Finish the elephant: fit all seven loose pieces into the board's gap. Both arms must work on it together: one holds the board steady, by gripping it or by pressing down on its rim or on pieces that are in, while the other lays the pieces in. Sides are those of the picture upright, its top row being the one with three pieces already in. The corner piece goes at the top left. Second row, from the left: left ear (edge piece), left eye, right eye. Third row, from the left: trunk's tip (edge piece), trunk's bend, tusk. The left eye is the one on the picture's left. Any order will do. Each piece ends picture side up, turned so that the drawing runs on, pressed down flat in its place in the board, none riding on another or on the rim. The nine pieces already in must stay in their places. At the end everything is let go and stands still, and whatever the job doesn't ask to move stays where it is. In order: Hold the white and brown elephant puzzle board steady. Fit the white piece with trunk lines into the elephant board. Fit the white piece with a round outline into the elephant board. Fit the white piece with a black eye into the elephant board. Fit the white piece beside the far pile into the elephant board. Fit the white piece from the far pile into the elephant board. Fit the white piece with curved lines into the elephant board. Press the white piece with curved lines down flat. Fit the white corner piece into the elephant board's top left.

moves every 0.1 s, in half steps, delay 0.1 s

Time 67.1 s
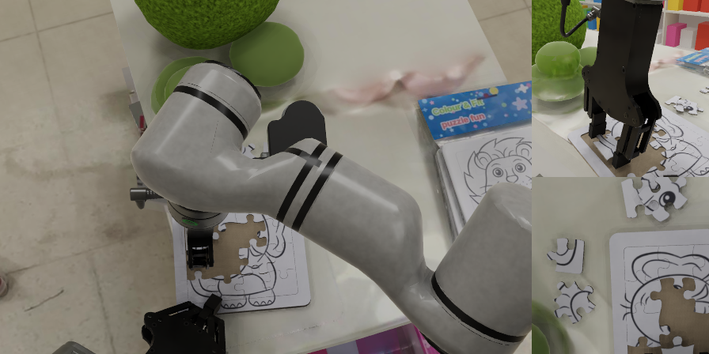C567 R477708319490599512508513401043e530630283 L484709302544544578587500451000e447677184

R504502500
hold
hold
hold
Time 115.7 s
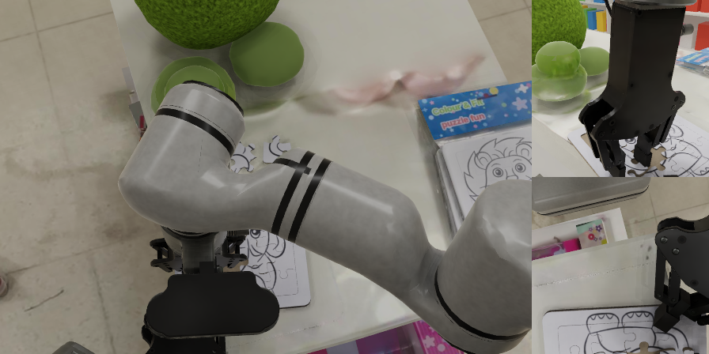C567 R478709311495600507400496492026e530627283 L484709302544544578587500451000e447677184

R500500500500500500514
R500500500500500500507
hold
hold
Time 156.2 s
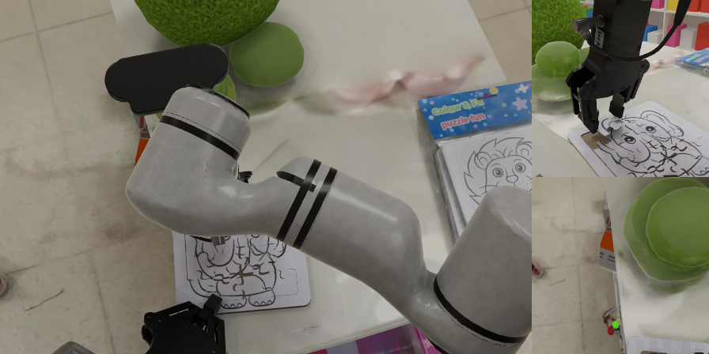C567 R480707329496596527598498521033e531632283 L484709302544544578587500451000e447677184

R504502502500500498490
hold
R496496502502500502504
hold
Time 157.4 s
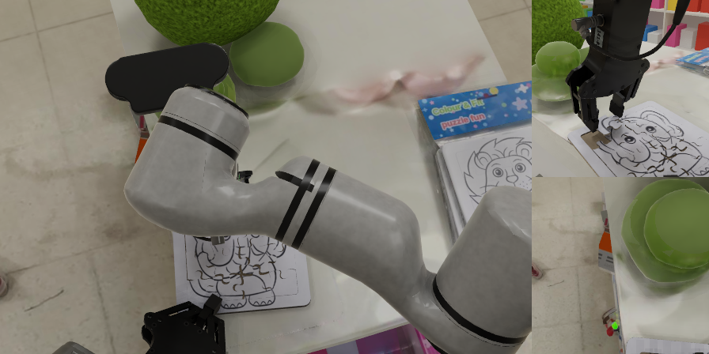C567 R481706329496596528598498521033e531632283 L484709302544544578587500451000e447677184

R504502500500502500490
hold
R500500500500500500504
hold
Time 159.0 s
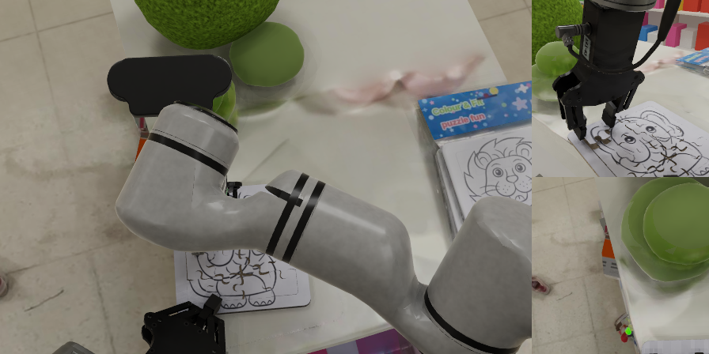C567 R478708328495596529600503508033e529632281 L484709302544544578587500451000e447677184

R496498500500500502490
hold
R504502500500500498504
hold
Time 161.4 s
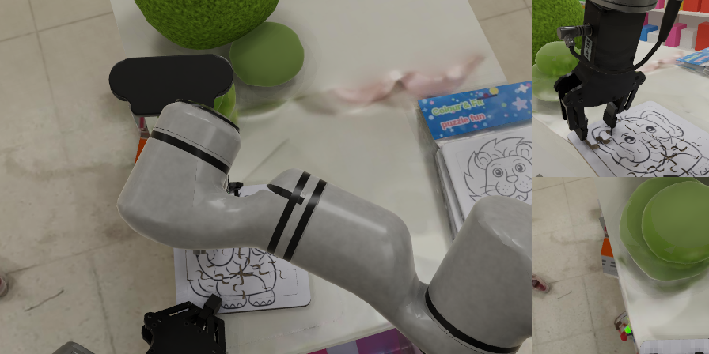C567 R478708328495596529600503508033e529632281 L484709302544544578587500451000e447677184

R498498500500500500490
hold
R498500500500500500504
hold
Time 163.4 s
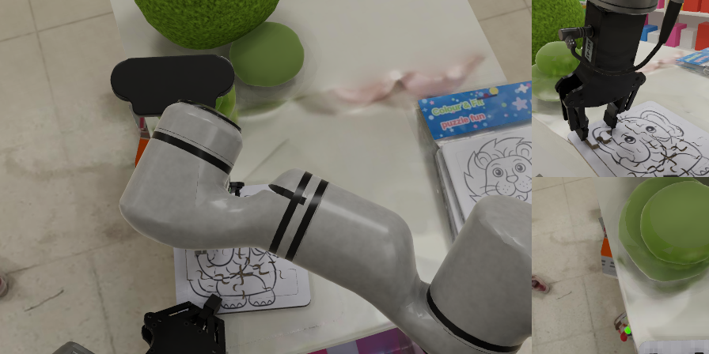C567 R478709329495596529600503508033e530633282 L484709302544544578587500451000e447677184

R498500500500500500490
hold
R498500498500500500504
hold
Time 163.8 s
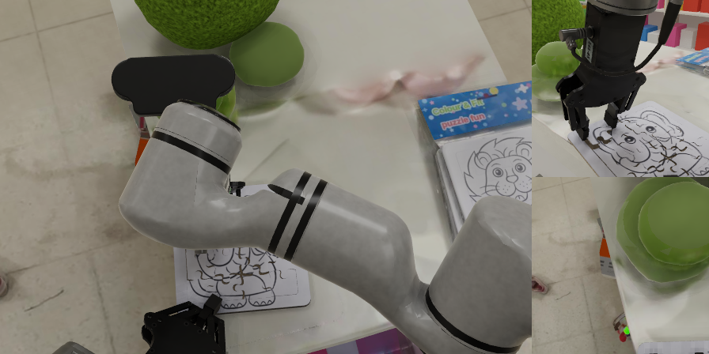C567 R478709329495596529600503508033e529632282 L484709302544544578587500451000e447677184

R498500500500500500490
hold
R500500500500500500504
hold
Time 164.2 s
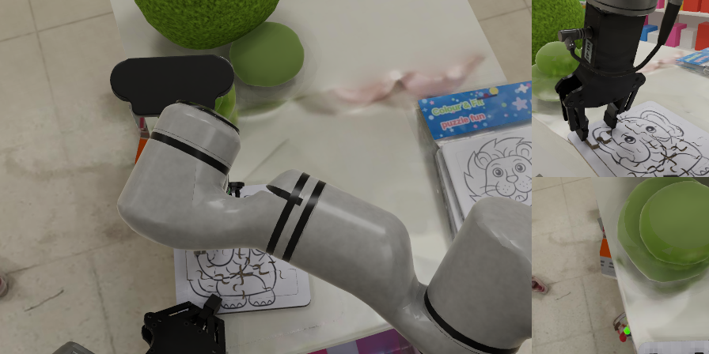C567 R478709329495596529600503508033e529632281 L484709302544544578587500451000e447677184

R502500500500500500490
hold
R502502500500500500504
hold
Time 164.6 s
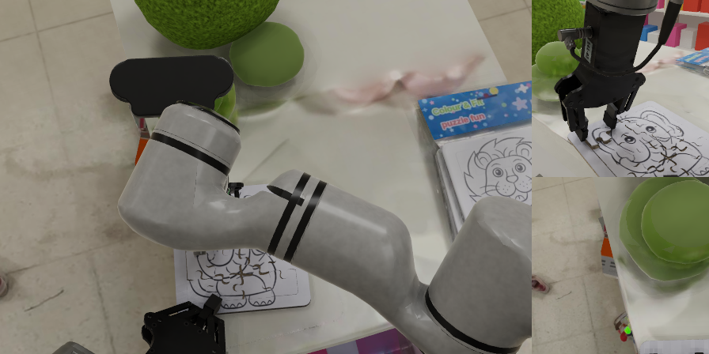C567 R478709328494596529600503509033e529633282 L484709302544544578587500451000e447677184

R502500500500500500490
hold
R500500502500500500504
hold
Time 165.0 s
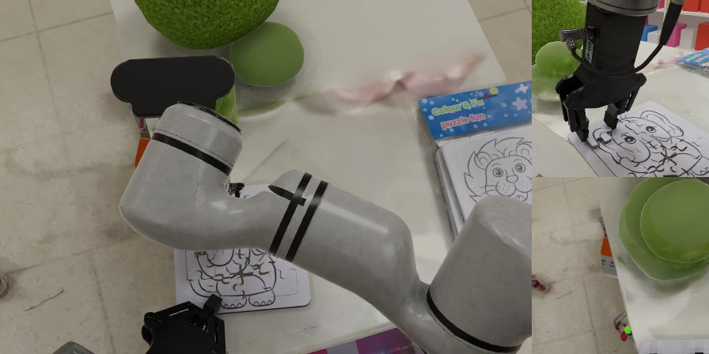C567 R478709328495596529600503508033e530633282 L484709302544544578587500451000e447677184

R498498500500500500490
hold
R498498500500500500504
hold
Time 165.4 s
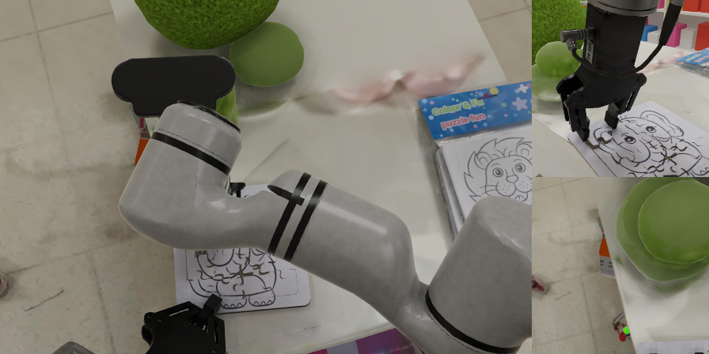C567 R478709329495596529600503508033e529633282 L484709302544544578587500451000e447677184

R498500500500500502490
hold
R504502500500502498504
hold
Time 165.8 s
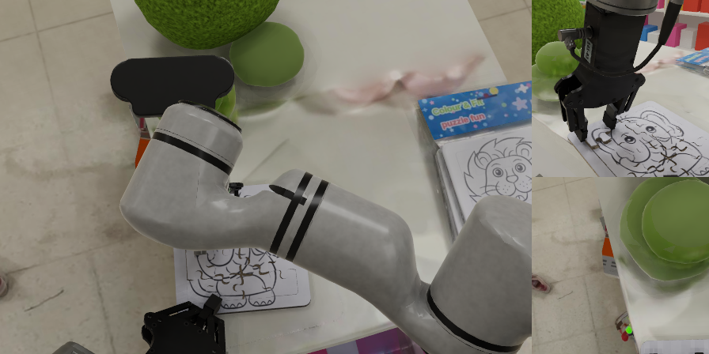C567 R478709329495596529600503508033e530633282 L484709302544544578587500451000e447677184

R496498500500498502490
hold
R504504500500500498504
hold
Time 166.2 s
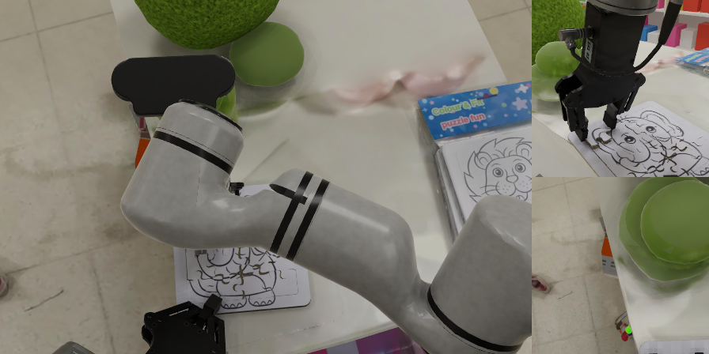C567 R478709329494596529600503508033e530633282 L484709302544544578587500451000e447677184

R498498498500500500490
hold
R500500500500500500504
hold
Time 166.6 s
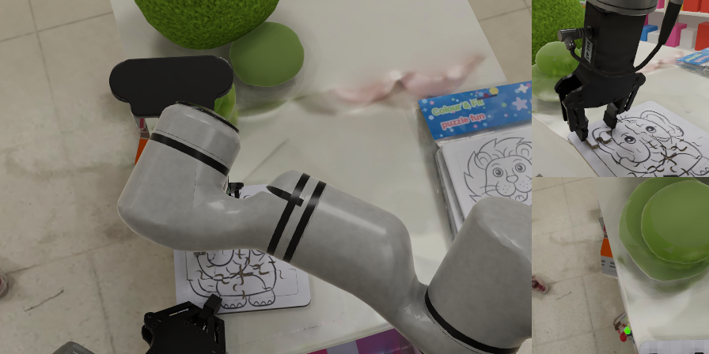C567 R478709328495596529600503509033e529632281 L484709302544544578587500451000e447677184

R500500500500500500490
R502500500500500500514
R500500500500500500507
hold
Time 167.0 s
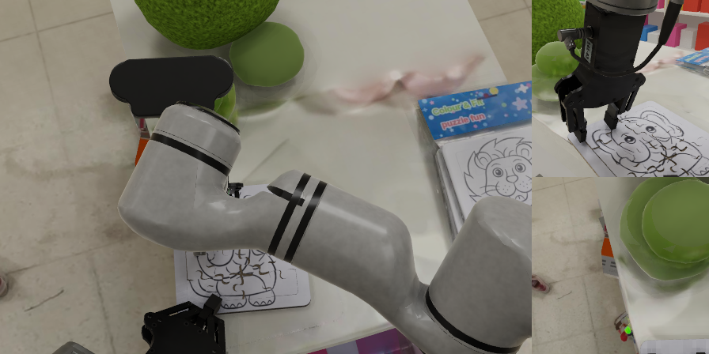C567 R478709328495596529600503509039e529633282 L484709302544544578587500451000e447677184

hold
hold
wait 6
R500494500
R500488500
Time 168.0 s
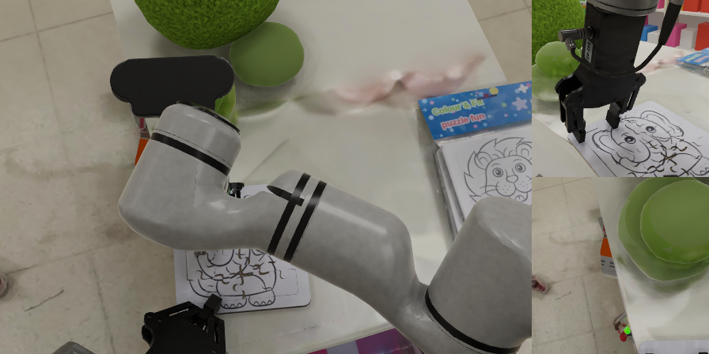C567 R478709328495596529600503508040e529632281 L484709302544544578587500451000e447677184

R498494504504500496468
R493502505509500493468
R492504501510498497481
R494504497510498501500e513528511
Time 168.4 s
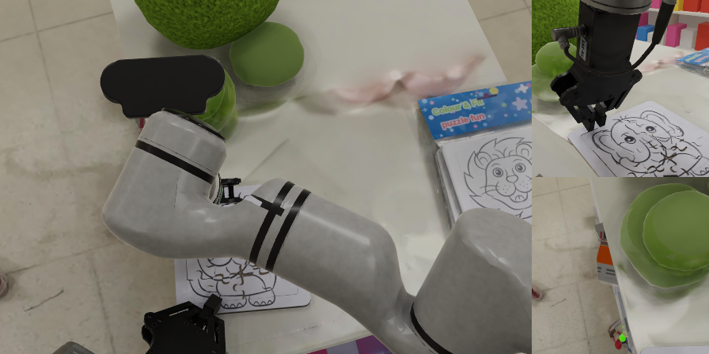C567 R477707330497594533600500509009e527630279 L484709302544544578587500451000e447677184

R506514499
R506516497
R502512498
R502512500
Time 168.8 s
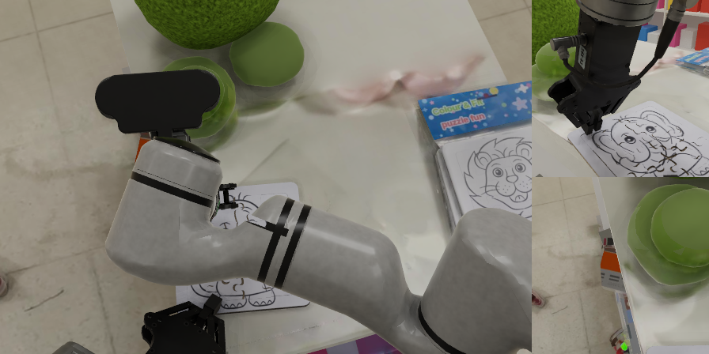C567 R476709329496593536600500510007e528634280 L484709302544544578587500451000e447677184

R504510500
R502506500
R502504500
R504504498
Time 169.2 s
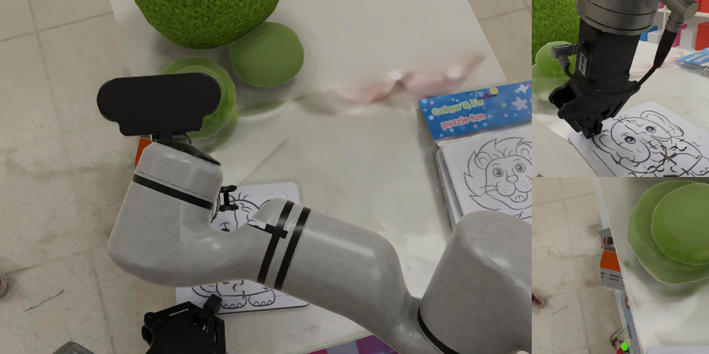C567 R477710330496593536600500509007e528634280 L484709302544544578587500451000e447677184

R502498498
R504492498
R514490477492502497500
R522490456484500499500
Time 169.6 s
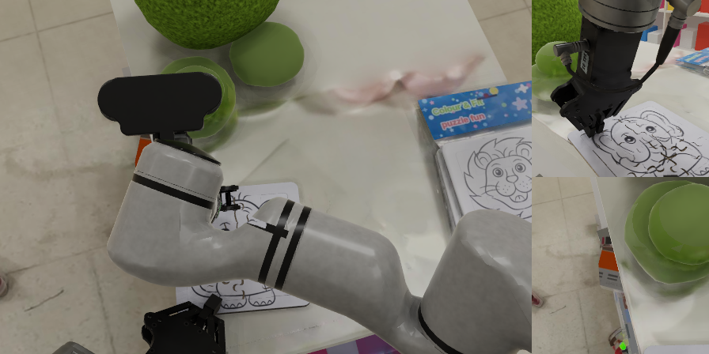C567 R477709328497593536600500510007e529634280 L484709302544544578587500451000e447677184

R524502458482502498500e524502526
R521510470484502499500e516498520
R509508485492502501500
R504508496
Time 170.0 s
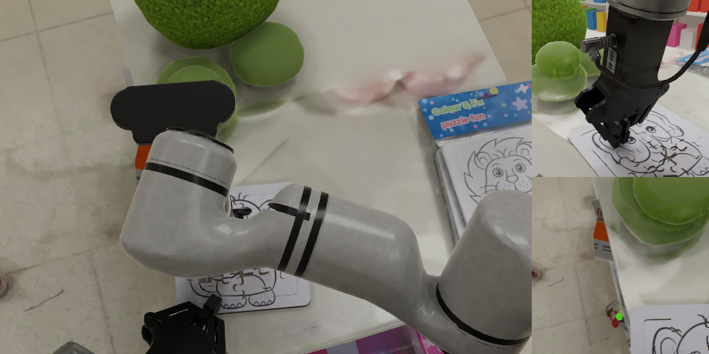C567 R481709321498597526600500509007e532634284 L484709302544544578587500451000e447677184

R502508500
R502508500
R504506500
hold
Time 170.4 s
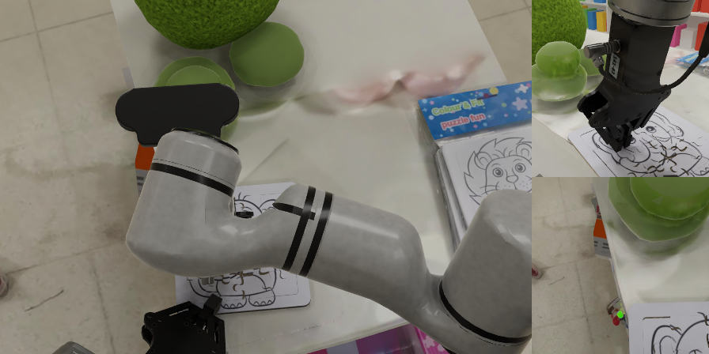C567 R481710321497597525600501509007e532635284 L484709302544544578587500451000e447677184

R502496500
R502490500
R529490491488500497500
R554490481476500498500
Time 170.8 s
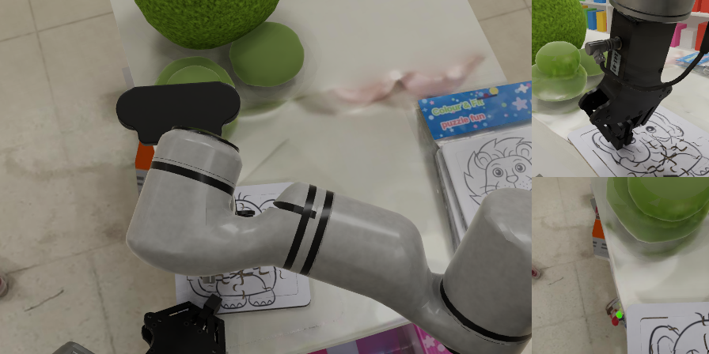C567 R482709320498597524600500509007e533635285 L484709302544544578587500451000e447677184

R559500487474502498500e541496536
R549510492478502498500e532494527
R526510498490502499500
R510510501
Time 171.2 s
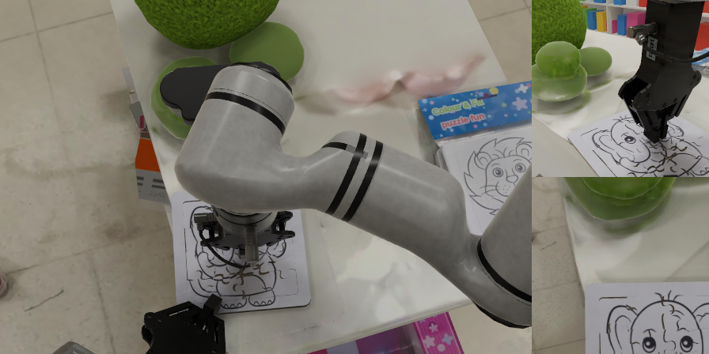C567 R491710317499600508600500510007e539634290 L484709302544544578587500451000e447677184

R502508500
R502506500
R502504500
R500502498
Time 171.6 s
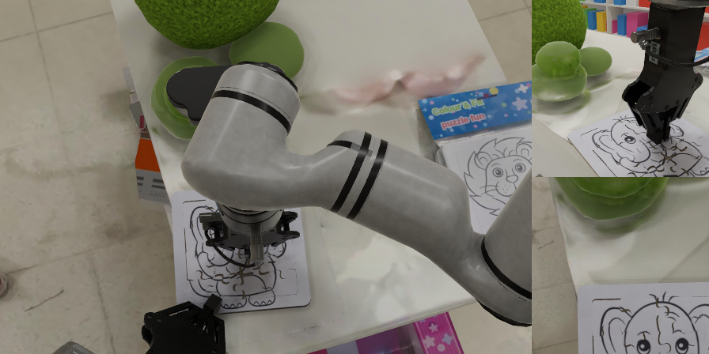C567 R492711317499600508600500509007e540635290 L484709302544544578587500451000e447677184

R500502498
R498502496
R498500498
hold
R500496498
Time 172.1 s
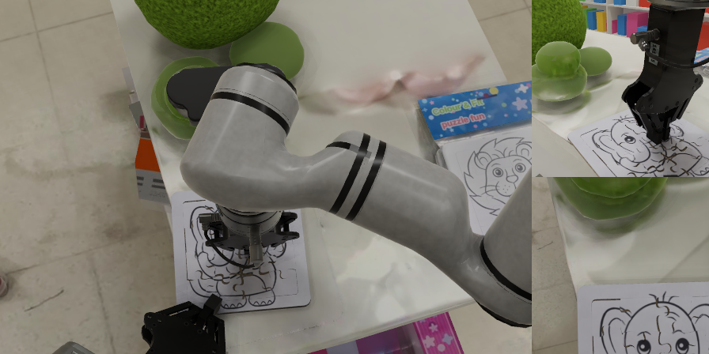C567 R492711317500600508600500509007e540635290 L484709302544544578587500451000e447677184

R500490498
R525480508494500499500
R548472523490500501500
R558476529490504501500
